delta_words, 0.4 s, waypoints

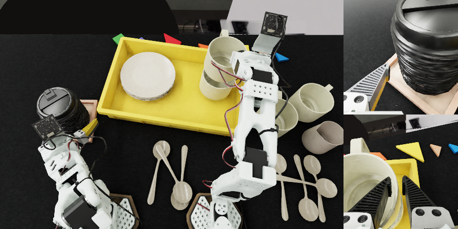R 193 395 333, 16 58 80, 98 1 -21, 6. L -253 501 180, -59 46 66, 78 15 60, 97. Camera 559, 3 91 42, 100 -3 0

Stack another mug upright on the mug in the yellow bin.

R right 4 down 16 near 2 close 6 L up 1 tipaway 1 open 1
